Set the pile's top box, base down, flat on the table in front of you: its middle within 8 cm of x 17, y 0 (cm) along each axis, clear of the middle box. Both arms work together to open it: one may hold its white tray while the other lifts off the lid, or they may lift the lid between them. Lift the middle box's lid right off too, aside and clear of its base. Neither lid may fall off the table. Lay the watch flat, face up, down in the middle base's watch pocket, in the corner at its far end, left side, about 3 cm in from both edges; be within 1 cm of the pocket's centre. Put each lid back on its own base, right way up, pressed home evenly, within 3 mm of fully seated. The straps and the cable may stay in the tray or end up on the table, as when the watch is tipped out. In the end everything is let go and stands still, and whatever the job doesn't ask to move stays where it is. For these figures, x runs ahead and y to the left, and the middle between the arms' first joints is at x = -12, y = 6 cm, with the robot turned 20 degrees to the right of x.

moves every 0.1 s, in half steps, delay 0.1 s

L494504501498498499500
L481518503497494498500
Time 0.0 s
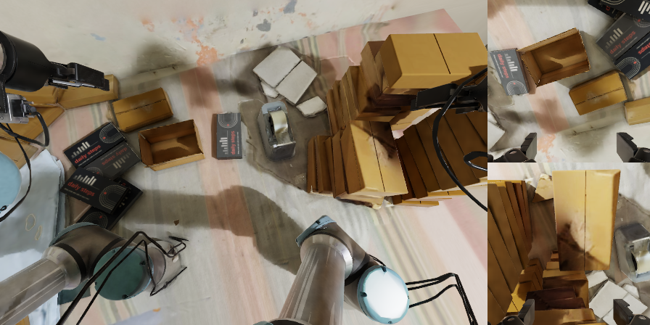C568 R597593317501590544400497509087 L416587333504587550400500509087

L458540505492484497500
L429568507487476494500
L399596505482464490500
L369620499479456485500
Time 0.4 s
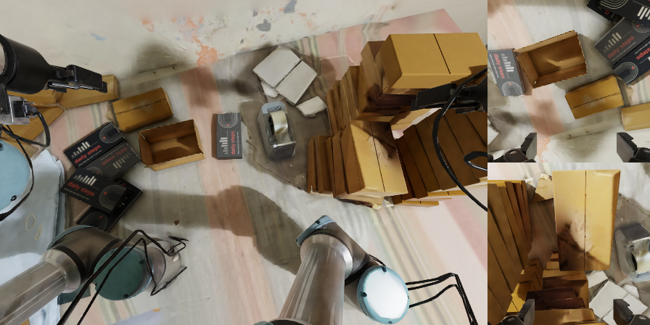C568 R597593317501590544400497509087 L411591333502588547400501503087

L342642485476446478500
L320658468476440476500
L304670446476434471500
L347634450483448476500
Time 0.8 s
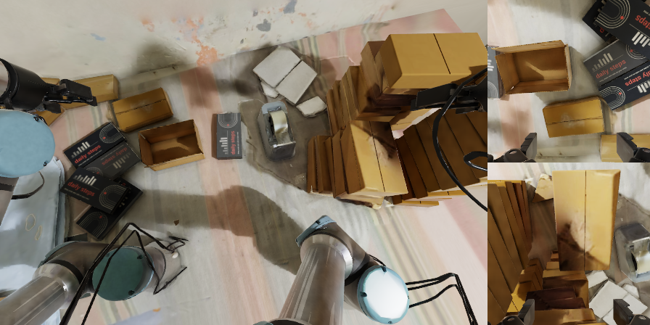C568 R597593317501590544400497509087 L394606332500592539402508482087

L344636430484446474500
L345638411486442471500
L338648390487436466500
L342652370489434463500
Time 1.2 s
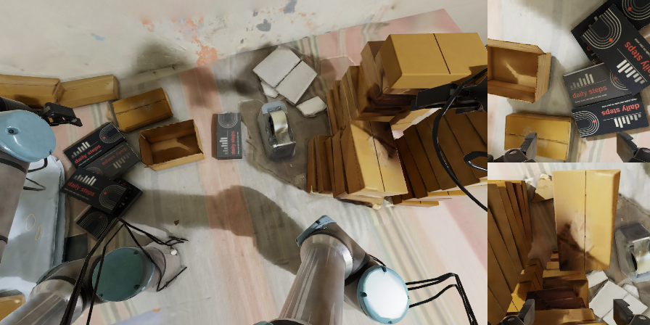C568 R597593317501590544400497509087 L374624324502595532410516459087

L354648360494434464500
L377634358497438466500
L400616367499446470500
L425594387500454476500
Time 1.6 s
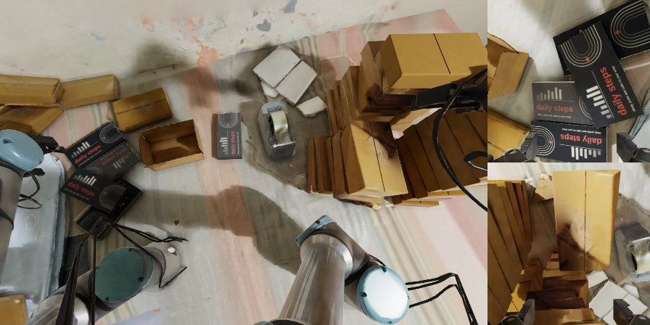C568 R597593317501590544400497509087 L356641309508595530428526436087

L447568415501466481500
L468544444501478488500
L481526467500488493500
L493514483501494496500
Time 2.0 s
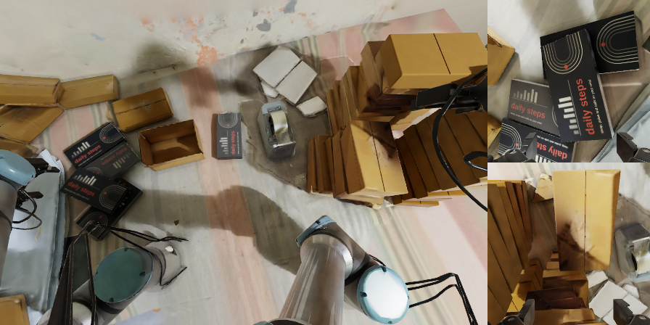C568 R597593317501590544400497509087 L348650298511594532442532425087

L496506492
L498504496
hold
hold
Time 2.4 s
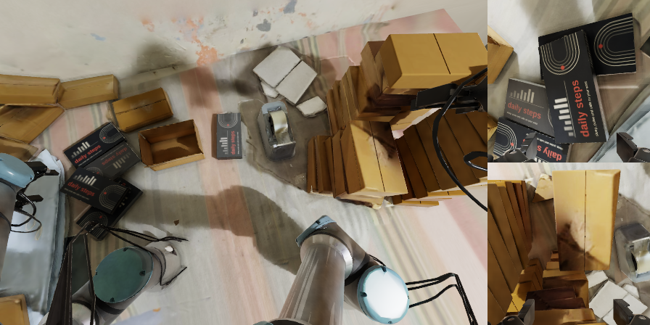C568 R597593317501590544400497509087 L348651296512594532443533424087

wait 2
L504506498501502498500
L513522492504510491500
L524544483509518480500
L537564475516528467500
L548578470527534458500
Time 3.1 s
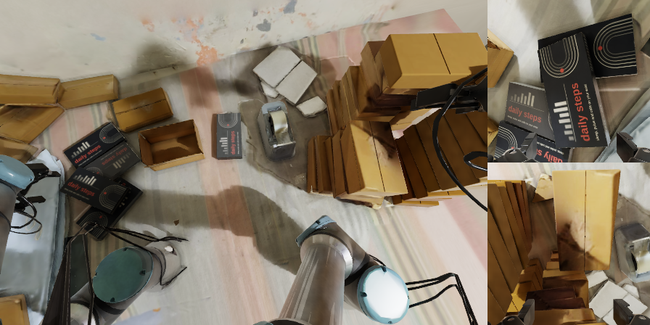C568 R597593317501590544400497509087 L349654295516593533442536427087

L552580468539534451500
L551572469549530451500
L543560474554524457500
L532544478554516464500
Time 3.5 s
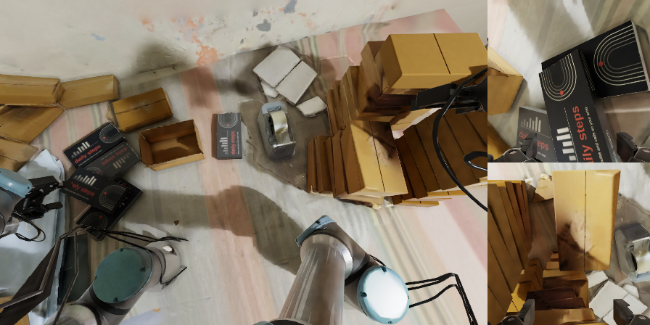C568 R597593317501590544400497509087 L355663292538583541441556442087

L522530486544508475500
L513518492530504485500
L506510495518502491500
L504504498509500494500
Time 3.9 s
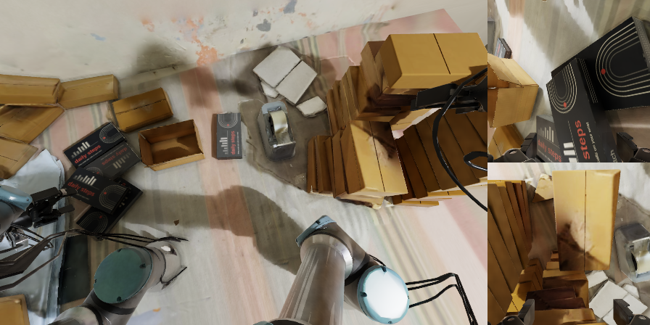C568 R597593317501590544400497509087 L358667290550568553446573457087

hold
hold
hold
hold
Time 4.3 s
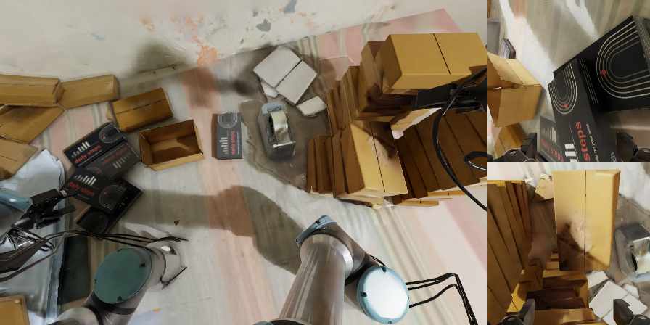C568 R597593317501590544400497509087 L358668289551566555448575459087

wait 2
L502508504
L503516507
L508526513
L513532516
L518536520
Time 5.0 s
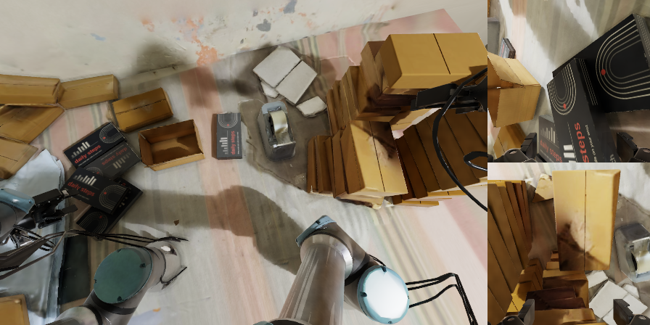C568 R597593317501590544400497509087 L358669290551566555448575459087

L520538521
L521536522
L523536526
L522530525
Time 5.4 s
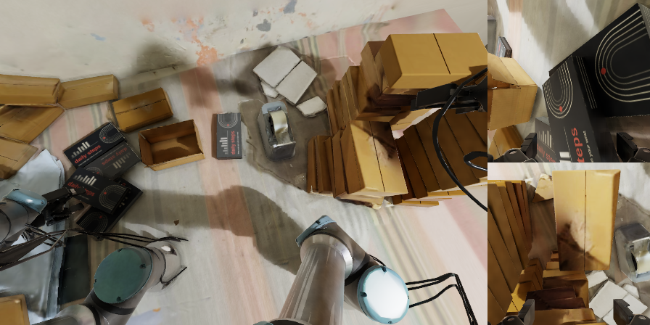C568 R597593317501590544400497509087 L361674292551566555448575459087

L523524526
L526518525
L522504520
L520490516
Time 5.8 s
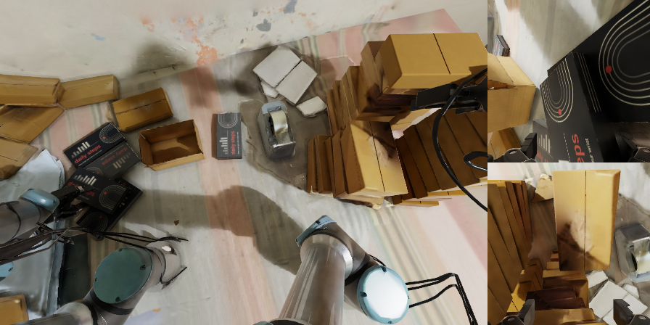C568 R597593317501590544400497509087 L363677295551566555448575459087

L515476510500500500493
L511464508500500500493
L509456504500500500481
L509452504500500500481
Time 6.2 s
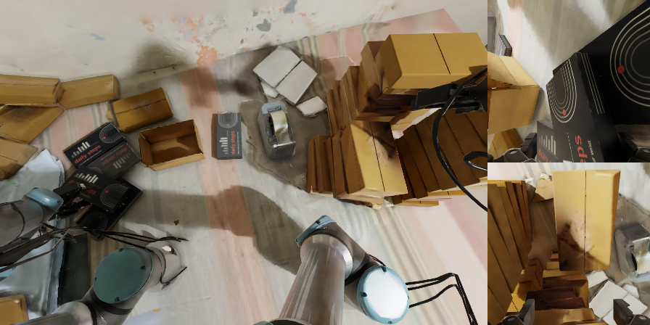C568 R597593317501590544400497509087 L365675297551566555448575459084

L508452506500502500473
L508452506502502501474
L510456507502502501474
L510462510500500503475
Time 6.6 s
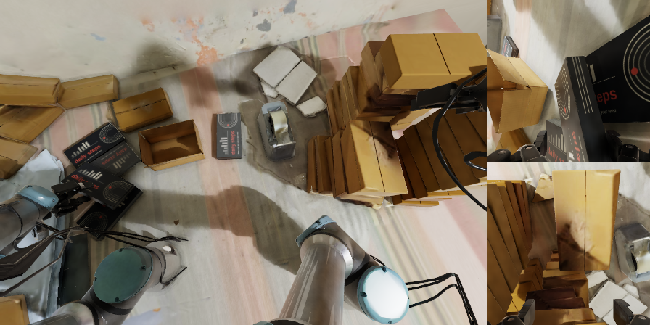C568 R597593317501590544400497509087 L366669297552566555448575459061

L509472508499500502489
L505482506499500502490
L502490504
L500494503
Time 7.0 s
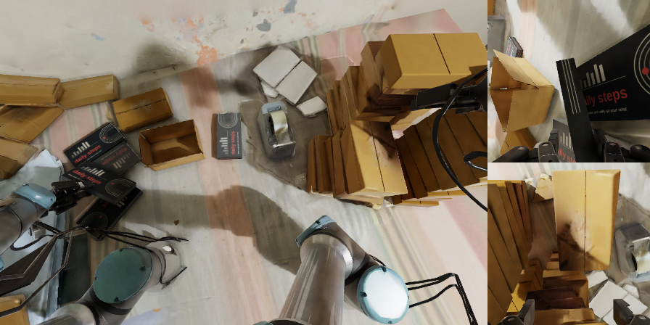C568 R597593317501590544400497509087 L368666298551566555448575459043

L500496503
hold
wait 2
L499500502500500500478
L497502500500500500478
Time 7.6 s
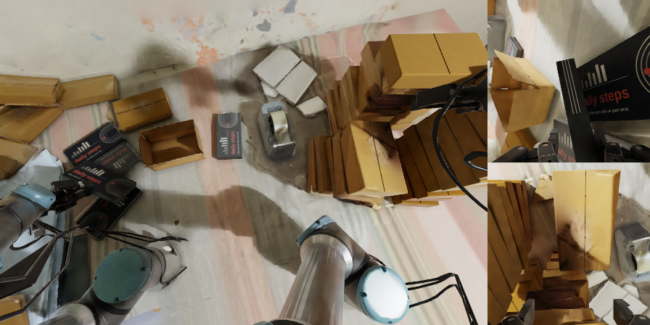C568 R597593317501590544400497509087 L368665298551566555448575459043

L497504500502500501460
L497506500502500501460
L497506500502500501471
L498504499500500500476
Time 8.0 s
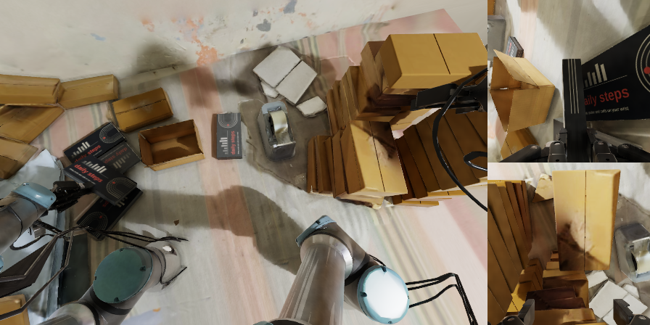C568 R597593317501590544400497509087 L368666298551566555448575459024

L500492497500500500476
L500480497500500500476
L501442498
L498404499
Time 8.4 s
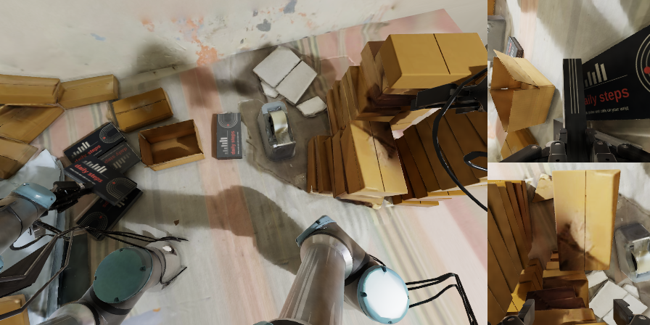C568 R597593317501590544400497509087 L368665298551566555448575459023

L501366498
L504340498
L509322494
L509358494
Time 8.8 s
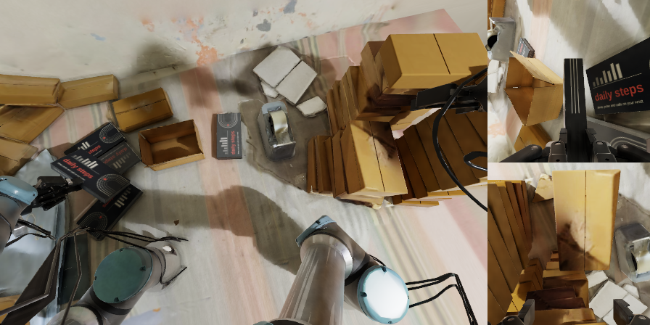C568 R597593317501590544400497509087 L368651298551566555448575459023

L513354492
L521350488
L525334486
L533322481
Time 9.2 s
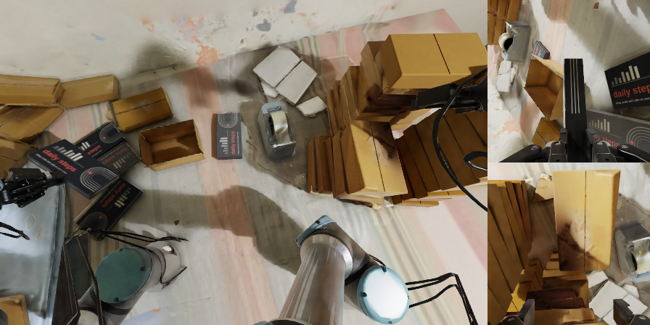C568 R597593317501590544400497509087 L369633297551566555448575459023

L529360483
L533358481
L525398486
L518430491
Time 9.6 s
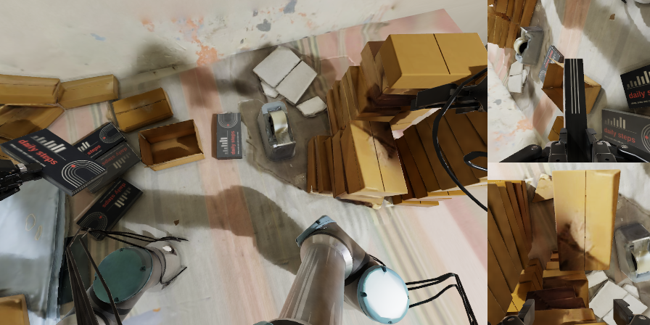C568 R597593317501590544400497509087 L372614295551566555448575459023

L511458495
L507478497
L503488500
L500494500
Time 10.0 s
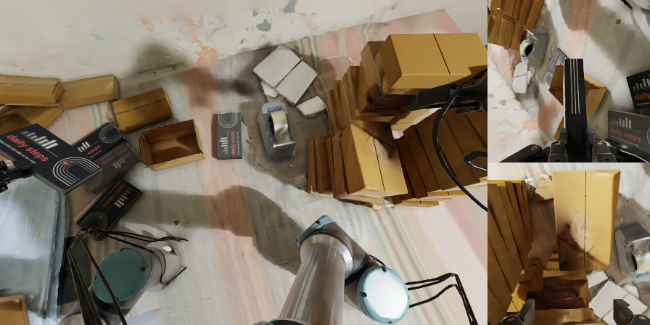C568 R597593317501590544400497509087 L374608294551566555448575459023

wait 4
L502500504500502500490
L508504513498508499490
L519512525497516500490
L532520542496528499490
L547530559493538500490
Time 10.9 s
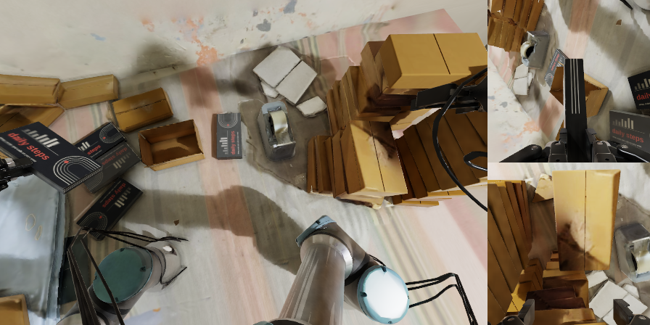C568 R597593317501590544400497509087 L375608296553566553447575460023

L563540573492550501490
L583550587489562502490
L604558596488572504490
L626566602486582502490
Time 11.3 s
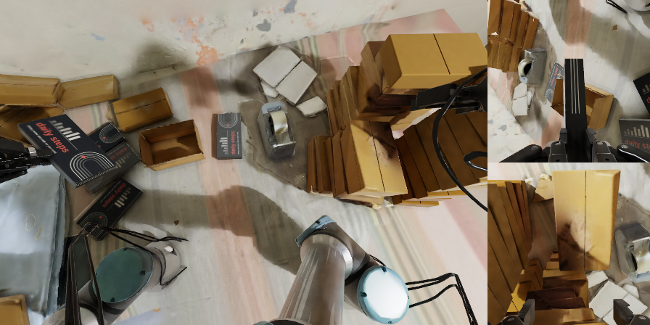C568 R597593317501590544400497509087 L382612304562568540440573469023

L649574604485590504490
L671580602485596504490
L692586592485602507490
L710592580485606507490
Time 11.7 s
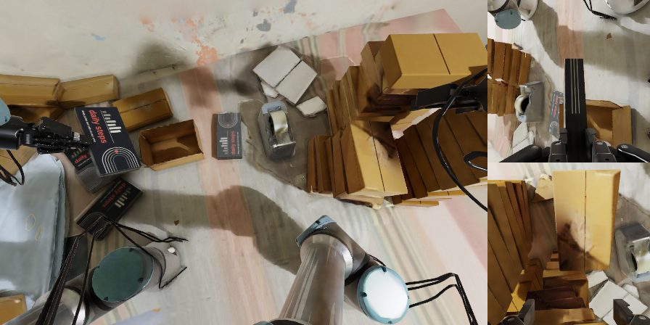C568 R597593317501590544400497509087 L399621316570570512431571488023

L725596562484610509490
L738598544484612509490
L685576524488586506490
L688578506490586508490
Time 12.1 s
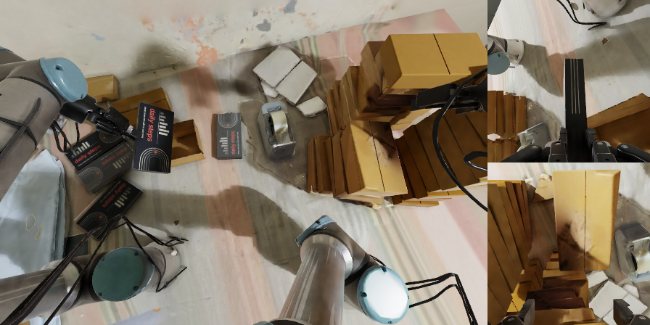C568 R597593317501590544400497509087 L424632325565572476429569516023

L692580490490588508490
L706586473490594508490
L716592455490600510490
L715592440490600510490
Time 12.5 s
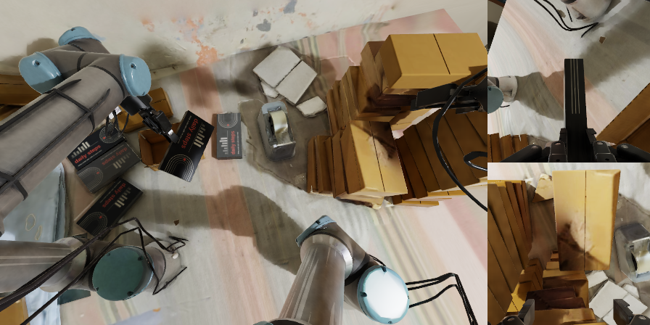C568 R597593317501590544400497509087 L448641325550572452437568538023

L703590425490596510490
L686586415490590510490
L664578412492582509490
L641570413494572508490
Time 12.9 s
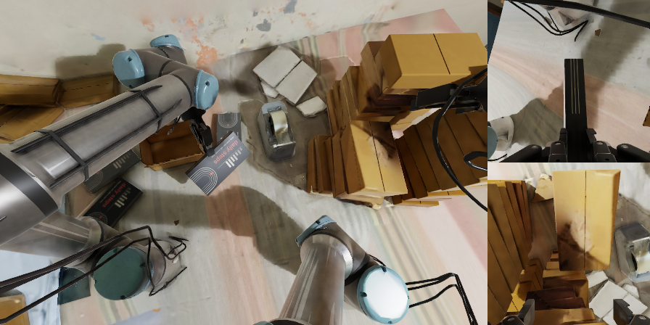C568 R597593317501590544400497509087 L473652317523571434454568557023

L615560419495562507490
L590548431497550505490
L563534449497536505490
L540522467498522503490
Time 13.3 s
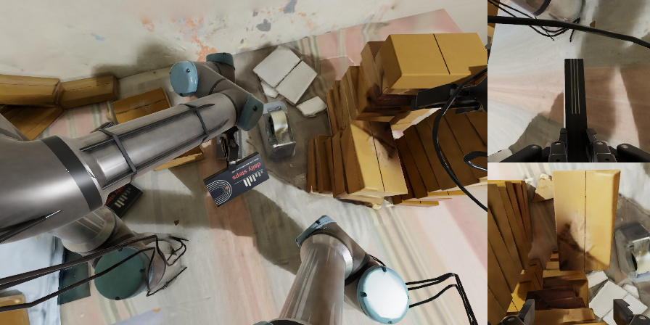C568 R597593317501590544400497509087 L487659308503570429469568566023

L523514482499514502490
L511508491499506502490
L505504496
hold
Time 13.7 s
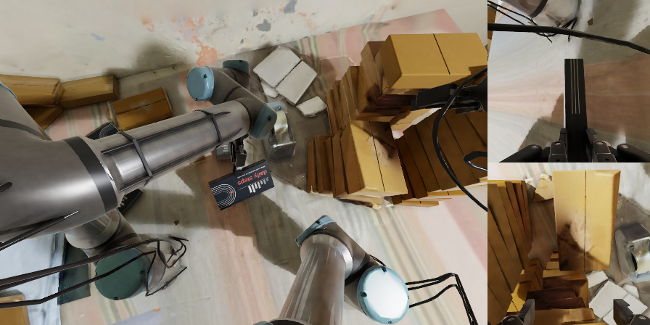C568 R597593317501590544400497509087 L491661305497569428473569567023

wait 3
L500510497
L498518499
L498526499
L498530499
L498530499
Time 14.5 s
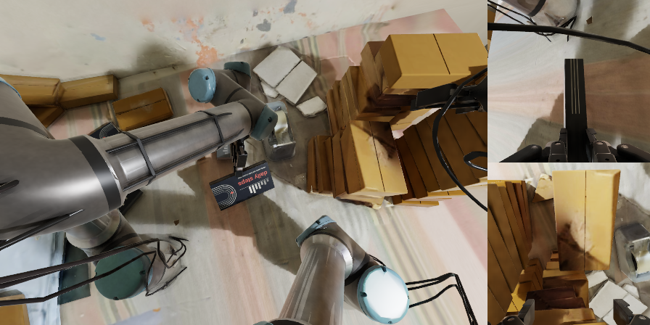C568 R597593317501590544400497509087 L492663305497569428473569567023

L498528499
L498526499
L498524499
L498522499
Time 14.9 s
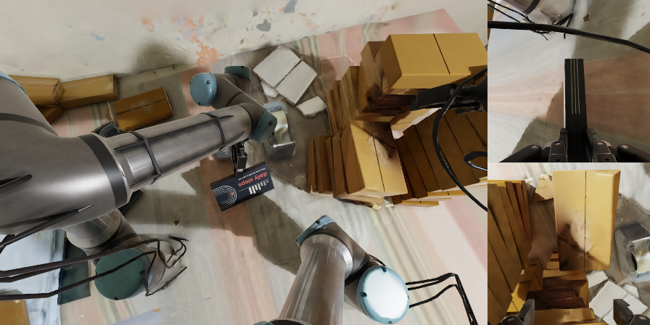C568 R597593317501590544400497509087 L492666305497569428473569567023

L498520499
L498518499
L498518499
L498516499
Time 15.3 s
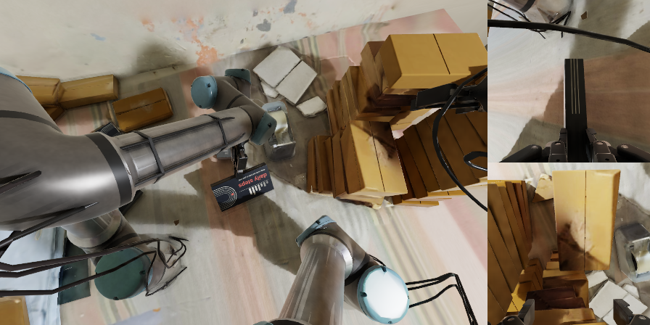C568 R597593317501590544400497509087 L492668305497569428473569567023

L498514499
L498512499
L498512499
L498510499
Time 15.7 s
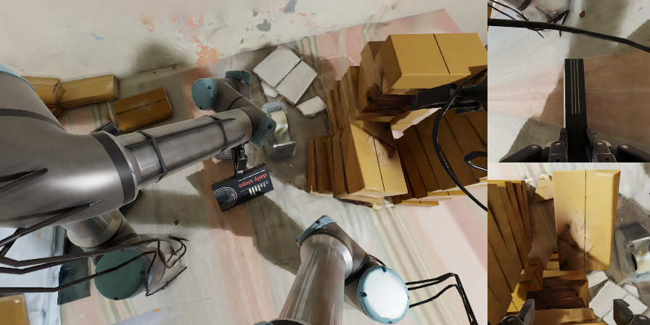C568 R597593317501590544400497509087 L492670305497569428473569567023

L498510499
L498510499
L498508499
L498510499
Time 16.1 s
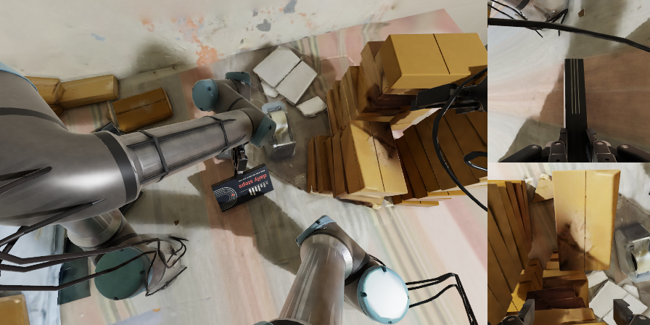C568 R597593317501590544400497509087 L492671305497569428473569567023

L498510499
L498510499
L498510499
L498510499
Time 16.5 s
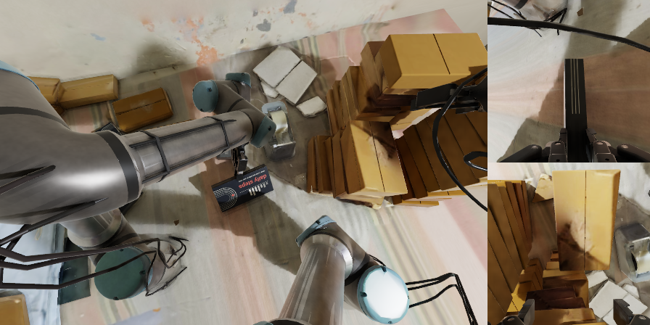C568 R597593317501590544400497509087 L492672305497569428473569567023

L498508499
L498506499
L498504499
L498504499
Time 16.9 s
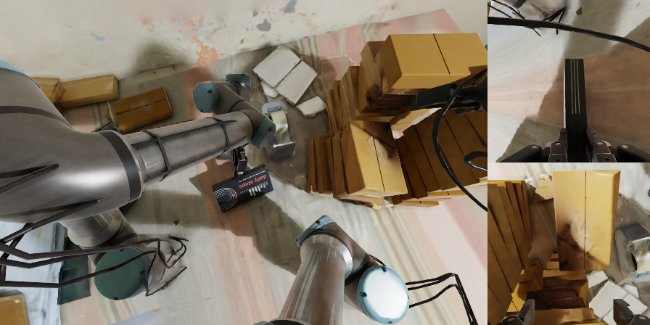C568 R597593317501590544400497509087 L492673305497569428473569567023

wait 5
L498502499
L500504500
L501502498500500500514
hold
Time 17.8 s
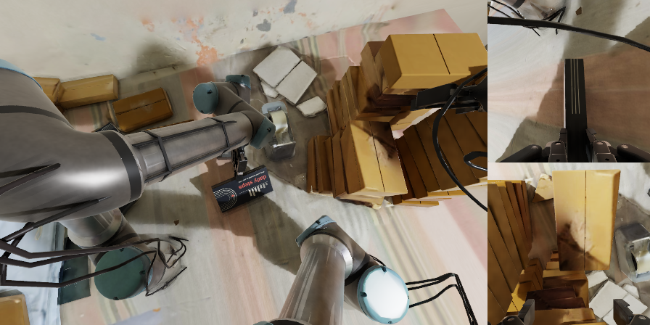C568 R597593317501590544400497509087 L491673305496569428473569567023

L499504502500500500505
L498508503500500500505
L496516509500500500506
L494524513
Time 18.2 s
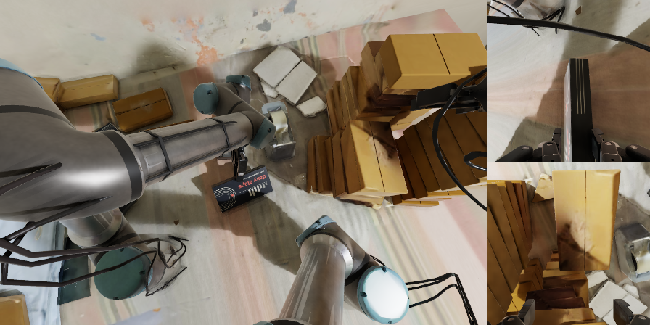C568 R597593317501590544400497509087 L491674305496569428473569567032

L494522513500500500506
L495524511501500498514
L495524511501500498508
L496526509501500498507
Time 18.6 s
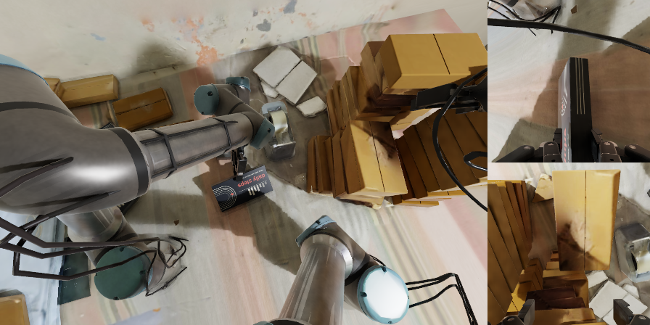C568 R597593317501590544400497509087 L491677306496569428473569567034

L494522508500500500507
L495522507500500500507
L497520505500500500506
L497520505500500500506
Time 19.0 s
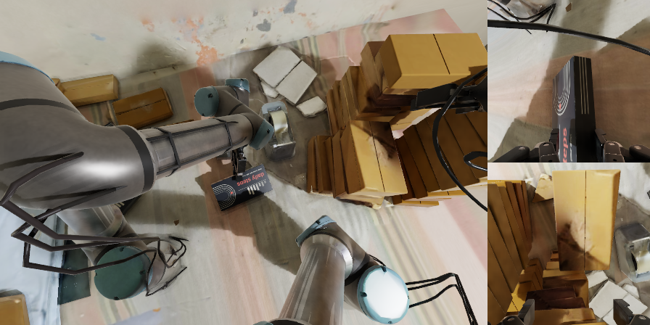C568 R597593317501590544400497509087 L490679307496569428473569568042

L498520503500500500506
L498518503
L498516503
L498514503
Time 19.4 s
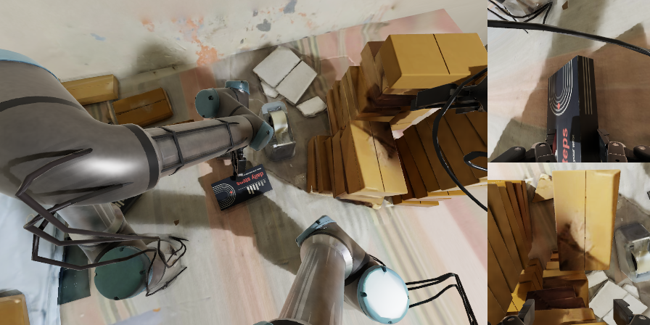C568 R597593317501590544400497509087 L490682307496569428473568568048

L499514502
L499512502
L499512502
L499510502
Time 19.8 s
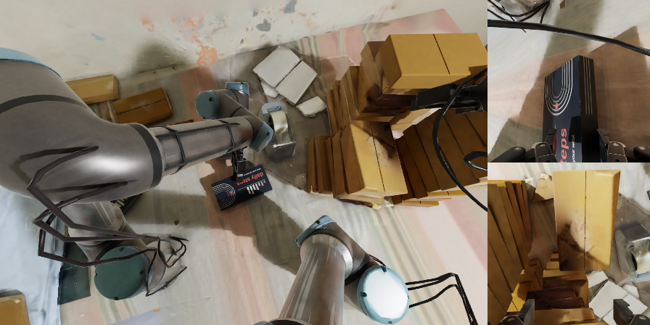C568 R597593317501590544400497509087 L490683307496569428473568568048

L499510502
L497508500
L497508500
L497508500
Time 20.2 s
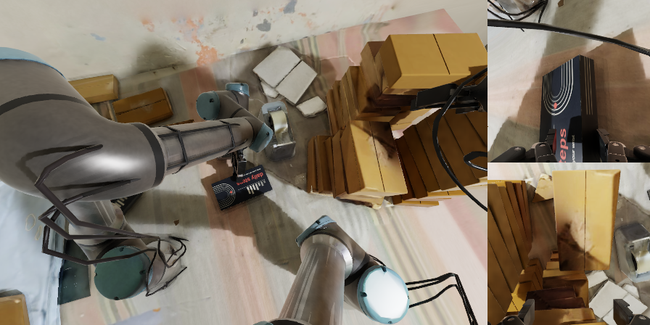C568 R597593317501590544400497509087 L490685307496570428473568568048

L499508502
L499508502500500500506
L500508500500500500506
L500508500500500500506
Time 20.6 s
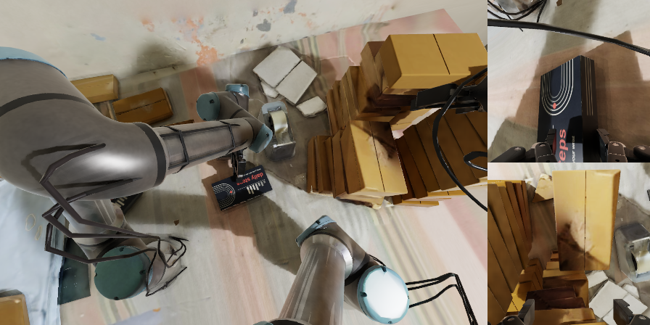C568 R597593317501590544400497509087 L490686307496569428473568568048

L500508500500500500506
L500508500
L500506500
L500504500
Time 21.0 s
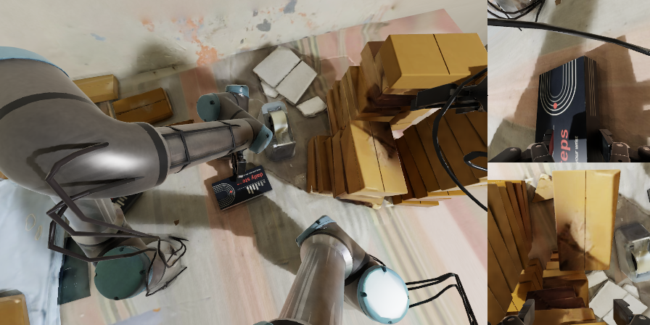C568 R597593317501590544400497509087 L490687307496570428473568568054

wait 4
L498500503
L497498505
L496498509
L494498513
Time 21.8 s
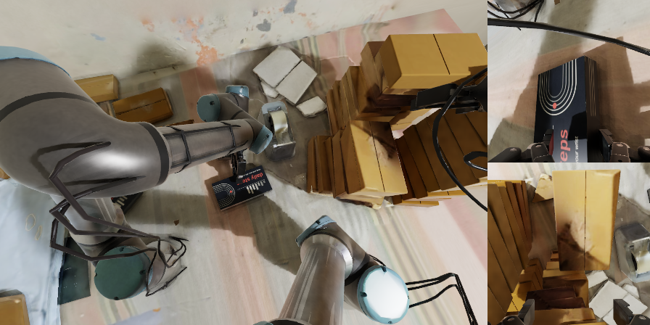C568 R597593317501590544400497509087 L490687307496569428473568568054

L494496515500500500509
L493496517500500500509
L494492513500500500520
L495488507501500498520
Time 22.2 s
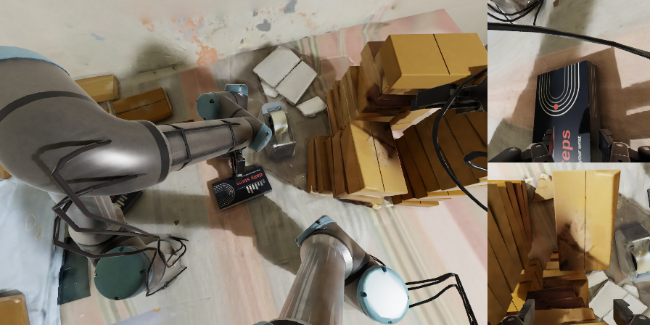C568 R597593317501590544400497509087 L489687309496569428473569568058

L495472507501500498525
L495454507501500498524
L495432507501500498514
L496414509500500500513
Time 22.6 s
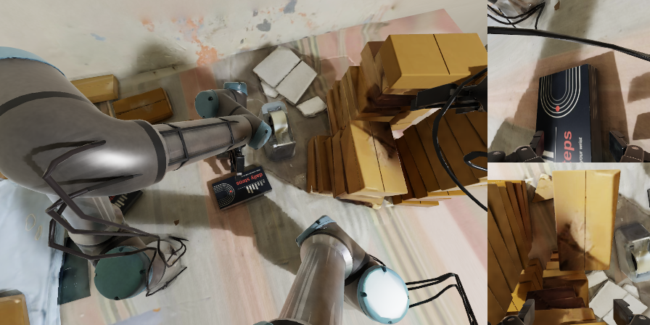C568 R597593317501590544400497509087 L488684309496569428473569568080

L497428508
L498446506
L499468504
L499482504
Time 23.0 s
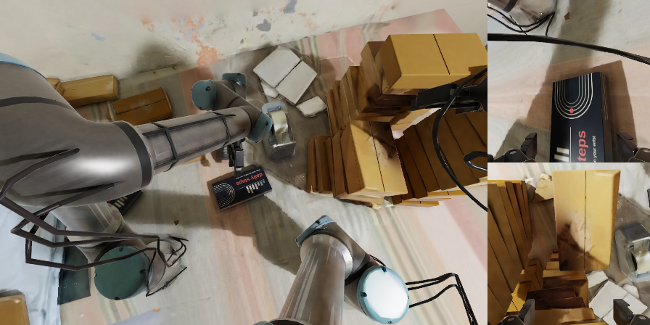C568 R597593317501590544400497509087 L488676310496569428473569567087

L500490503
hold
hold
hold
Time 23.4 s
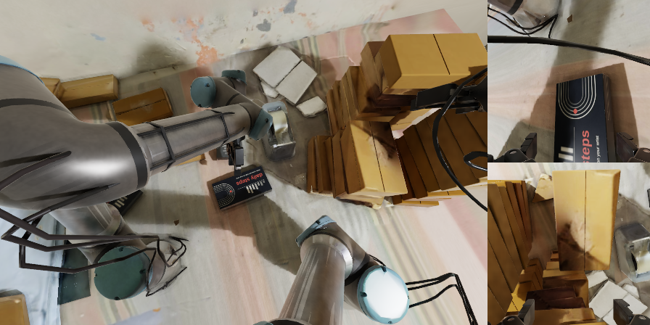C568 R597593317501590544400497509087 L488674310496569428473569567087

L500504503
L500504503
L500504503
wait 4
L500504500500496503500
L500504500503492507500
L499506502506486512500
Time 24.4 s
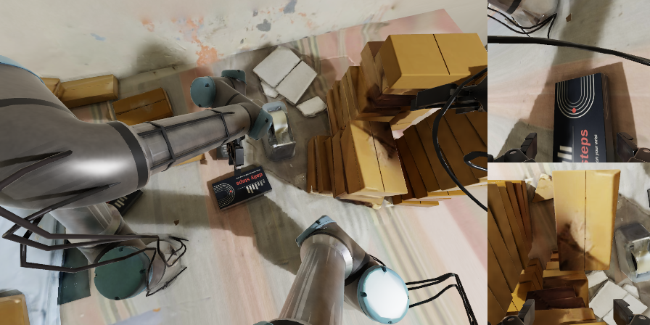C568 R597593317501590544400497509087 L488674311496570428472568568087

L497508500509478518500
L498510503511472522500
L498512503512466528500
L498512503514460532500
